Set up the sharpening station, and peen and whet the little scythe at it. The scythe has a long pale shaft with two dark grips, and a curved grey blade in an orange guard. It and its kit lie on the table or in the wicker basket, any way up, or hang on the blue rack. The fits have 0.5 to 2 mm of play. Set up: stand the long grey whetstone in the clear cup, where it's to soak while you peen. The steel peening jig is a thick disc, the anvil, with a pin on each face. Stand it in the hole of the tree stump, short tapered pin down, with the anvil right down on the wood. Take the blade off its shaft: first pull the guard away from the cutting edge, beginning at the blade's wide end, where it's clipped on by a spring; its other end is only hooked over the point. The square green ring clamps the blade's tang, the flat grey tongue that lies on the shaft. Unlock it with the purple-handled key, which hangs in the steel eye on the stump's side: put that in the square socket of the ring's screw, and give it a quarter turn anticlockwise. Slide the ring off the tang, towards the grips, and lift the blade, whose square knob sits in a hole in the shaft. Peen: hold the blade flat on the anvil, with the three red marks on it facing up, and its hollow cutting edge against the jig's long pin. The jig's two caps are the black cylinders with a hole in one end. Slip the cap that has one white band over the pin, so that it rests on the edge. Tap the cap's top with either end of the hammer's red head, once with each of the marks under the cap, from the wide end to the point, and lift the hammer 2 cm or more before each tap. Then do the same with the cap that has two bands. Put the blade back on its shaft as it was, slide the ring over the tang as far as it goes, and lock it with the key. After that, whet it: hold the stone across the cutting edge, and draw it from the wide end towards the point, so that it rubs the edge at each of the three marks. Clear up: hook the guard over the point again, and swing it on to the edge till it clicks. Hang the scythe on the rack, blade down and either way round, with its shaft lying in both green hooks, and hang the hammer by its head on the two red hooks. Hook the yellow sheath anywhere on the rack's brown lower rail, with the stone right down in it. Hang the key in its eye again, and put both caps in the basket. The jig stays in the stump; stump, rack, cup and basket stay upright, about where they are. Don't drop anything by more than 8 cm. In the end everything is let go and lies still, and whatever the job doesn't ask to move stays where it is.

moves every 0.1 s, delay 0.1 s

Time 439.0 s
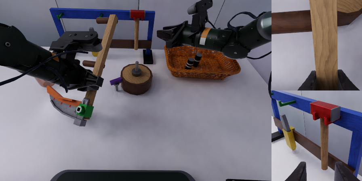C549 R522561372426525563566503575029 L470578321539581544590478461020

L491464528511478481490
L491463529511478480490
L491462529511479480490
L491461529511480479490
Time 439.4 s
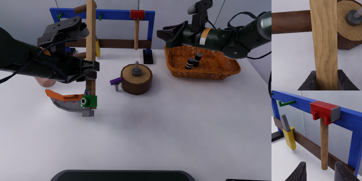C549 R522561372426525563566503575029 L469573327540572556591465481020

L490460528512481479490
L490459528512482479490
L491458528513482480490
L490457529513482479490
